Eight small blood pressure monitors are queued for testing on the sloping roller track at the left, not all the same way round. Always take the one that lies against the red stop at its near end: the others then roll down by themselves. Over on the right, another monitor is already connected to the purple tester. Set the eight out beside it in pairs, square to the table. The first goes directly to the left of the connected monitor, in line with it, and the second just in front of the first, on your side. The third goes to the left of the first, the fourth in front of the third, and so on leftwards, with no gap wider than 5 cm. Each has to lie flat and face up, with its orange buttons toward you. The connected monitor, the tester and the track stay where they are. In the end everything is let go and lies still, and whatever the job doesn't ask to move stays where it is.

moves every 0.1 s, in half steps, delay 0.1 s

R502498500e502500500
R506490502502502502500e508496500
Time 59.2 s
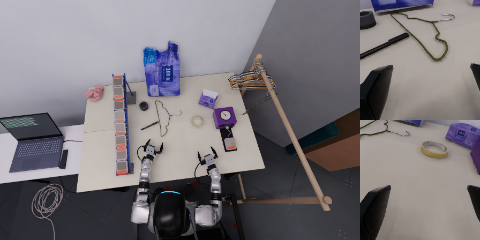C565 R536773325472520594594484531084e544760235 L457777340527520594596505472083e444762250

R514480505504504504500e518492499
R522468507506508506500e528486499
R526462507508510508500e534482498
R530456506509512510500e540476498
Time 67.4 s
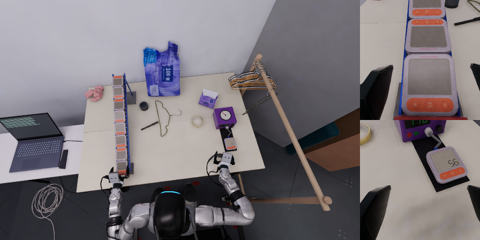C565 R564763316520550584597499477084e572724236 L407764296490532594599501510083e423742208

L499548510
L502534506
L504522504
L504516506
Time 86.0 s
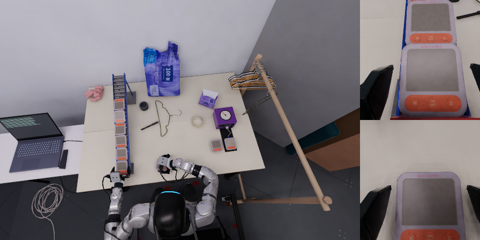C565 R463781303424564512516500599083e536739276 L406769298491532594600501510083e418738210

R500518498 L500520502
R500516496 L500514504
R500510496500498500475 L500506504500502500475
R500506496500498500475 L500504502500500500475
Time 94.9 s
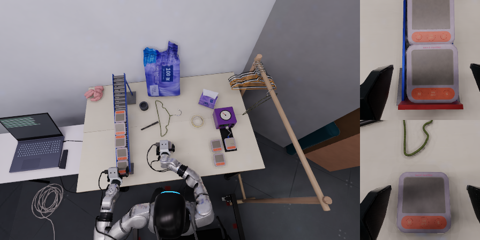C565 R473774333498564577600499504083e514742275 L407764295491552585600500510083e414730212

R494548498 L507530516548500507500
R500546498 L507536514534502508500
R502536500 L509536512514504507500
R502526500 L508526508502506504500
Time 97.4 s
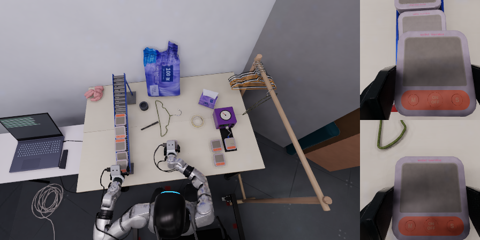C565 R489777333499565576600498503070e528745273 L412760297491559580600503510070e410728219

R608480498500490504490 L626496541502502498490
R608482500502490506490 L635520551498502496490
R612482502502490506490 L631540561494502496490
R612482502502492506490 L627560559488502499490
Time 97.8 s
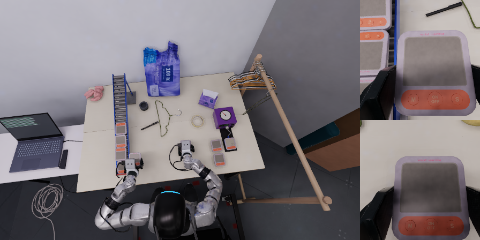C565 R508776333496565576600497508070e545743269 L433756308494553584600501506070e409732234

R604484504502494506490 L622574564484500503490
R598488505502496506490 L618574570486502507490
R577498508504498506490 L608566578491500511490
R563506511506502504490 L601558583495500510490
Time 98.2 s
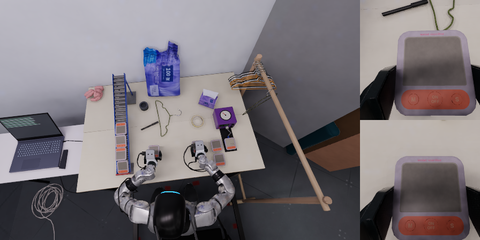C565 R527777331491567574599499513070e557739262 L459766321499558582600497503070e422746258

R539510514506502504490 L576556570499498510490
R529512512506504500490 L551558555500496508490
R519510511506504500490 L520550535502496506490
R512510507 L507536522506498504490
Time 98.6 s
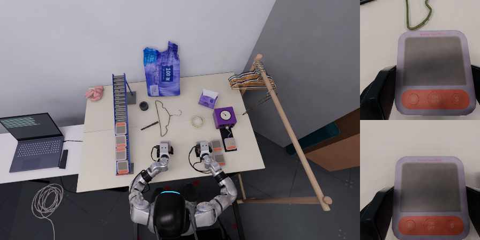C565 R532781332490566575599500513070e559739260 L473778331497561579600501503070e437750268

R513502509 L499518514506498502490
R513498509 L505510510
R510498507 L505502510
R510498507 L505500510
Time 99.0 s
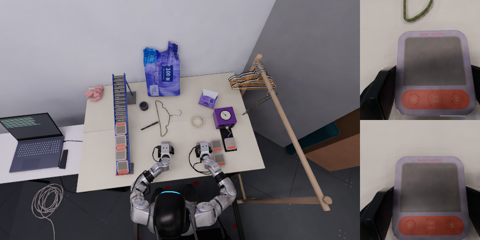C565 R532783332490565575599500513070e558740259 L473783332495561579600503504070e439752267

R506496506502504500514 L502494508506500500514
R504496504500504500514 L498492506506500500514
R506494504500504500510 L500490506504502500510
R508494504 L502488506
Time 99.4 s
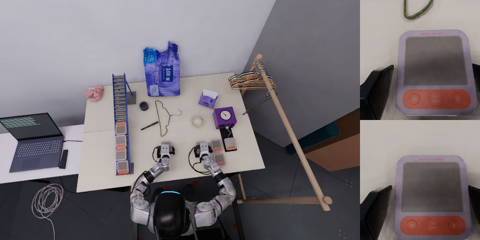C565 R532784332490565575599500513082e558740259 L472784332495560580600502504083e439752267

R508492506 L502490506
R508492506 L502490506
R506492506 L502490506
R506492504 L502490508
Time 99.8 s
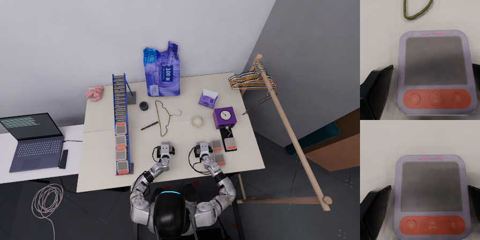C565 R532784332491565575599500512083e558740259 L472784332496560580600502504083e439752267

R506494502 L502492506
L502494504
L500496502
L500496502
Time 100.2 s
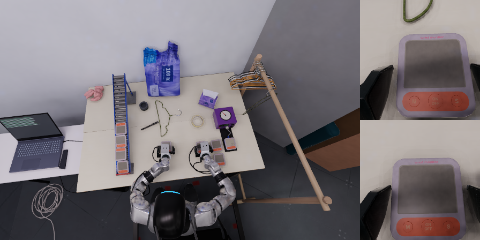C565 R533783333491565576599500511083e558740259 L472783333496559581600502503083e439752267

hold
hold
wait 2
R500490500 L500484500
R500480500 L500468500
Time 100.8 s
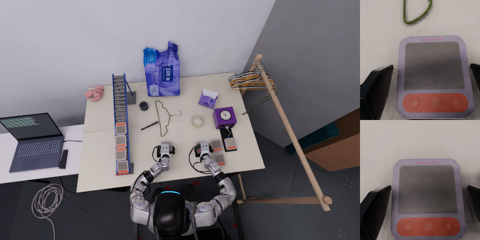C565 R533783333491565576599500511083e559740259 L473782333496559581600503503083e439751267

R496462500 L494448494
R492446500 L485438489
R474450501 L456438462
R456462500 L431442442500498498500
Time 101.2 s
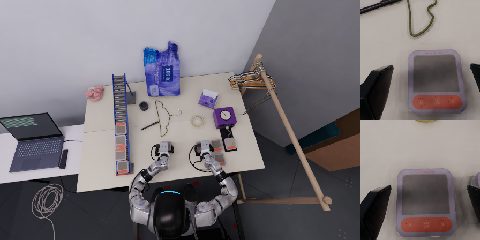C565 R533776333492564576599499511083e559737260 L470773332495558581600503503083e435749267

R424480500 L408448421
R402492497500502500500 L403450413500498496500
R386500496500504500500 L397450409
R384504496500506498500 L399448411502498494500
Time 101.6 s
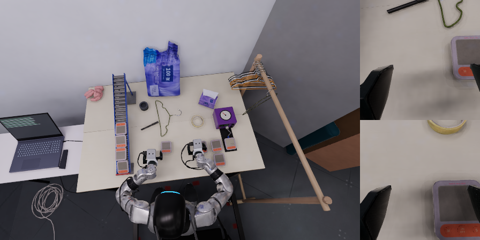C565 R518772333492564576599500510083e553739265 L452766317493559580600505506083e420744255

R382506498500508498500 L404450423506498494500
R386508500500510496500 L408450435508496494500
R390508502500508496500 L401458451512496495500
R390508502500508496500 L390464464516496497500
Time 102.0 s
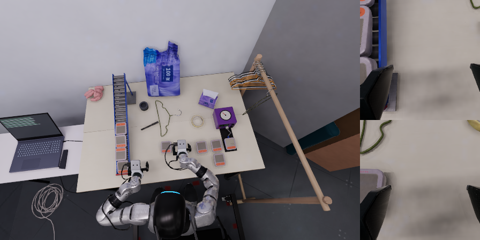C565 R493772333494565576600502506083e534744273 L432762299494563577600501508083e408731230

R400508501502506494500 L377482485516498503500
R410508501502506494500 L369506493513496509500
R438506501502504494500 L394518494505498510500
R458504502 L417522488500496506500
